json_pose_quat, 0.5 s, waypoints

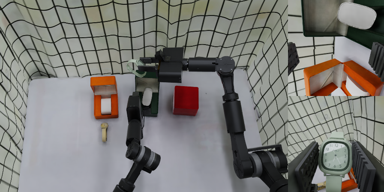R 644 -6 327, 22 96 -16, 93 -26 -27, 34. L 587 24 138, 84 -12 -53, -54 -4 -84, 75. Camera 77 54 1232, 44 -5 -90, -11 -99 0
{"right": {"position": [0.644, -0.006, 0.327], "rotation": [0.471, -0.656, -0.388, -0.445], "gripper": 0.034}, "left": {"position": [0.587, 0.024, 0.138], "rotation": [0.293, -0.610, 0.628, -0.385], "gripper": 0.075}}

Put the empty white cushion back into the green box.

{"right": {"gripper": 0.000}, "left": {"position": [0.554, 0.112, 0.204], "rotation": [0.295, -0.654, 0.550, -0.427], "gripper": 0.073}}
